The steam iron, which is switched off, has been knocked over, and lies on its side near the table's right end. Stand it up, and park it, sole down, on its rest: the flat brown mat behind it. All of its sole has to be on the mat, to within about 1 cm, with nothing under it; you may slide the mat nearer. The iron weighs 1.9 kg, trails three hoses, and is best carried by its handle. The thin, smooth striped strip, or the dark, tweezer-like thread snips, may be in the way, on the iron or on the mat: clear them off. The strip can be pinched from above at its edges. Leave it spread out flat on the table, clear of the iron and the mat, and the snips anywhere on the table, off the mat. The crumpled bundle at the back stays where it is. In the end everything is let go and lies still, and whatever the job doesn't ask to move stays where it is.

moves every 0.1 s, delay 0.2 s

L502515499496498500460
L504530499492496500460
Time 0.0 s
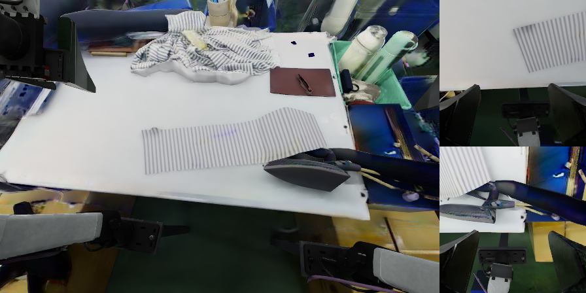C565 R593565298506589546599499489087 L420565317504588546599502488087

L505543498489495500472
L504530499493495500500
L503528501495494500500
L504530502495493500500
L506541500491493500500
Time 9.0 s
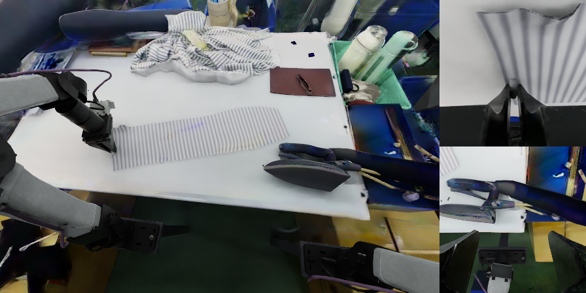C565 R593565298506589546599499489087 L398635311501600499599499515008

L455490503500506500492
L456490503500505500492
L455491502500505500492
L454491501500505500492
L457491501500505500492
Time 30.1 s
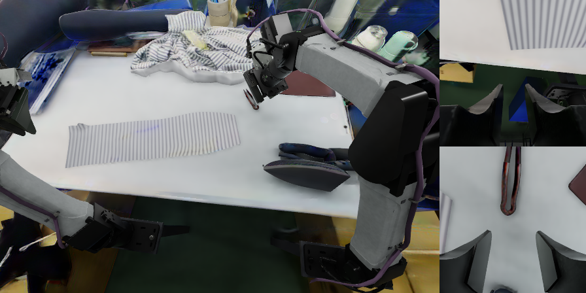C565 R531624350481591537587498550056 L358601311501600499599499510027

R529481454485472496500
R530481454485472496500
R531483453485472496500
R531483452485472497500
R531485449485472497500
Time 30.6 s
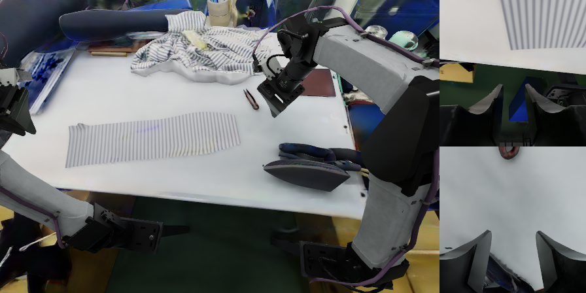C565 R543623338481597515570502572056 L359601311501600499599499510027

R532488446484472497500
R523489457487479498500
R521489460488480498500
R521489463489482498500
R523489461488482497500
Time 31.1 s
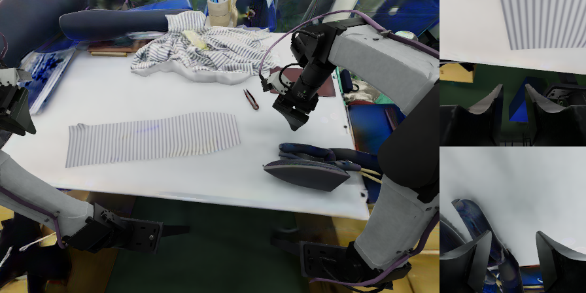C565 R554622326485599497548510587056 L359601311501600499599499510027

R519487469491487498500
R518487473491488498500
R516487473492489498500
R516487472491490498500
R516487473492491498500
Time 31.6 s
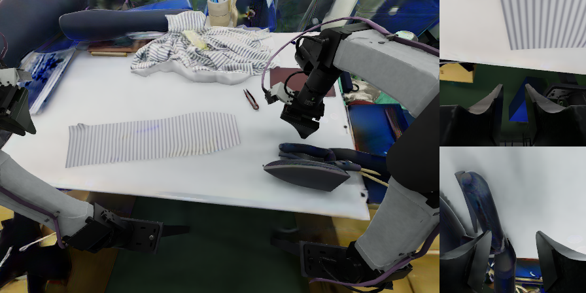C565 R559623319489599487535516592056 L359601311501600499599499510027

R514486475492492498500
R514486476492492498500
R513487475492493498500
R513487475492493498500
R512486476493494499500
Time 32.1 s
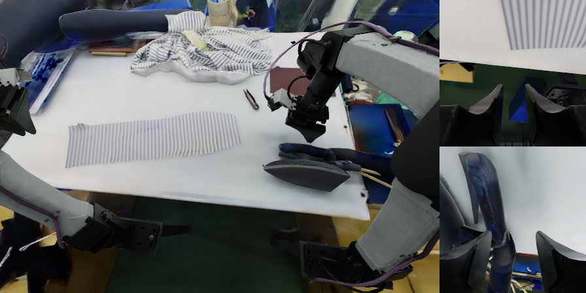C565 R562623315492598483528519594056 L359601311501600499599499510027

R510485480494495499500
R508486482494496499500
R507486482494497499500
R506487482494498500500
R506487482494498500500
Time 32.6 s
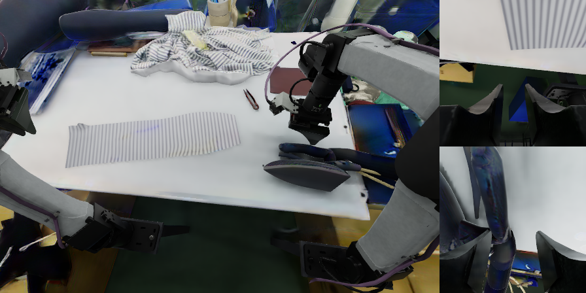C565 R564623314494598481525520595056 L359601311501600499599499510027

R505488483494498500500
R504491486495499500500
R502495489495499500500
R501498493497500500500
R500500497
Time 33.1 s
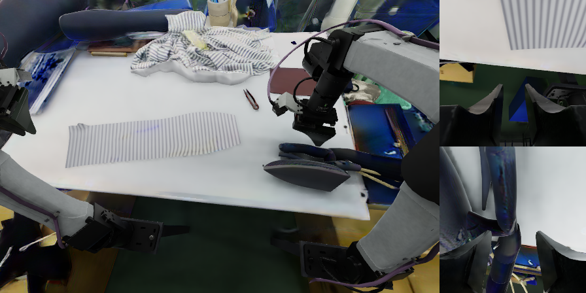C565 R565620311494597478523523595056 L359601311501600499599499510027

hold
hold
hold
R498513497497500501495
R497524494495500501495
R496530493494500502500
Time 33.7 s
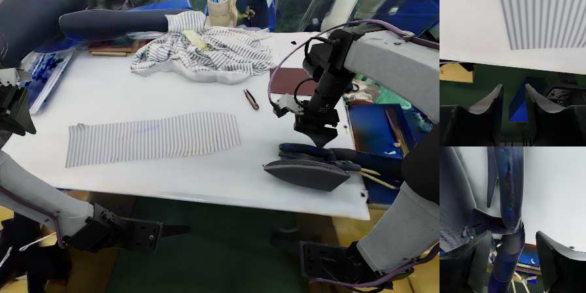C565 R565619309495597476523525594055 L359601311501600499599499510027

R495526499497500502500
R494527505
R493528506
R493530505500500503500
R492527506
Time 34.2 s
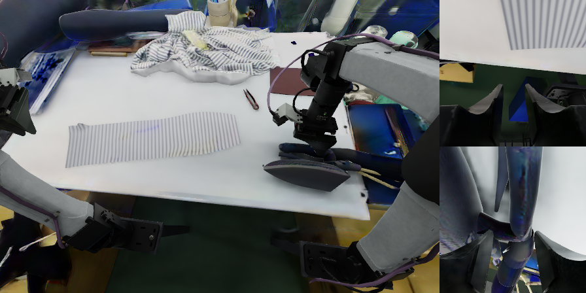C565 R566624304495595470523531592052 L359601311501600499599499510027

R492525507
R492525506
R492525505
R492525505
R492525503
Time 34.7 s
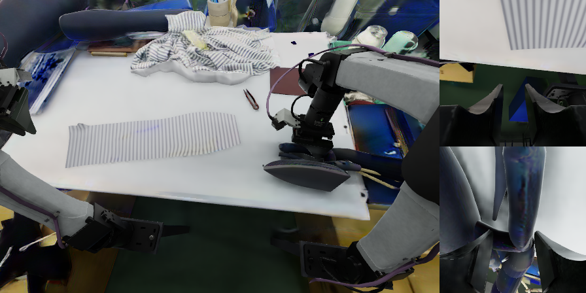C565 R566628303495595470523531592052 L359601311501600499599499510027

R492523503
R492520503
R492517504
R492516504
R492516504
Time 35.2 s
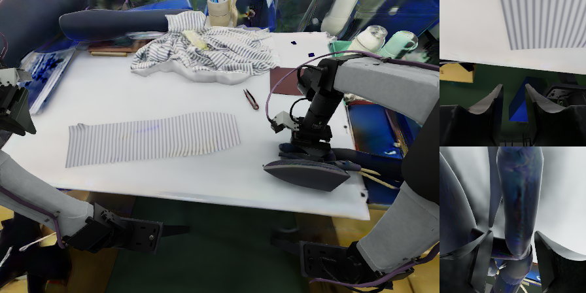C565 R566631303495595471522530593052 L359601311501600499599499510027

R493513504
R495508504
R496503502
R498501501
R498501501
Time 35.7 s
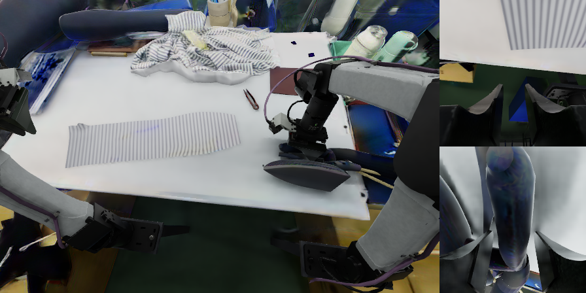C565 R565635304493595469522531592052 L359601311501600499599499510027

R498501501
R498501501
R498501501
R498501501
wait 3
R499500501500500500460
R499500501500500500460
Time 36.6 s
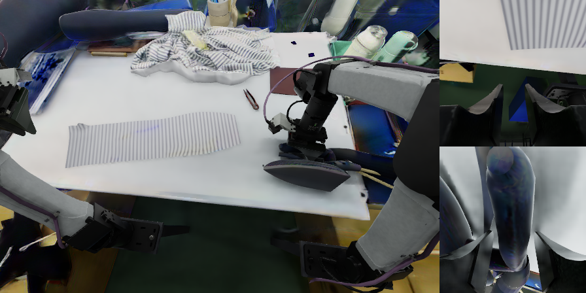C565 R565635304493595469523531592052 L359601311501600499599499510027

R501499499499500500464
R502499499499500500465
R502499499499500499465
R502499499499500499465
R503493508506500498490
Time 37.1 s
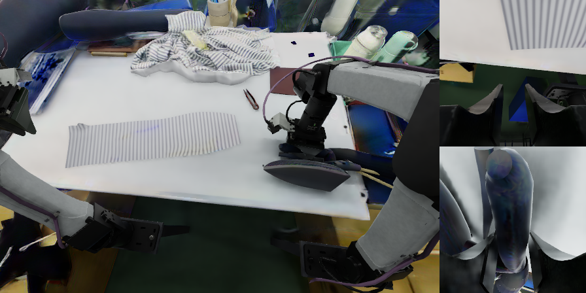C565 R564635304493595470522531593036 L359601311501600499599499510027

R505487518514499496490
R508483532518497495490
R511479546523496494490
R513475556526495494490
R515472565529494494490
R516470570531494494490
R516466568536494493490
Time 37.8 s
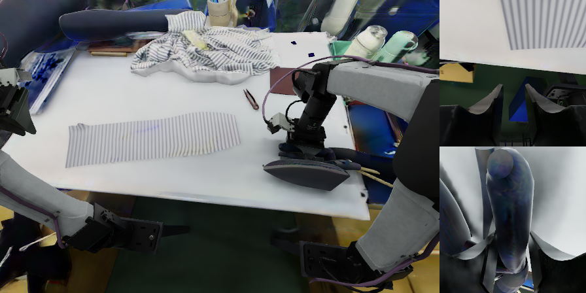C565 R564634306493596472520529594036 L359601311501600499599499510027

R517462561539495491490
R516457547543497490490
R515452540549497489490
R516455540543499489490
R517462541533501490490
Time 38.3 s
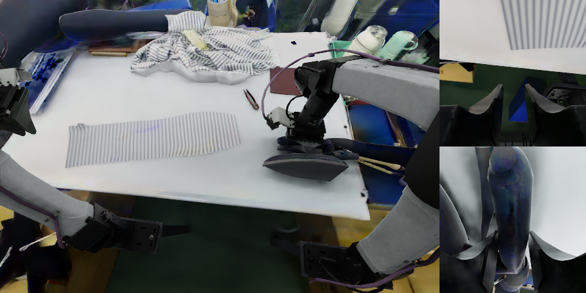C565 R563632311494599490515511598036 L359601311501600499599499510027

R518469542525503491490
R519470541524503491490
R519470541524503491490
R519470541524503491490
R518471541523503492490
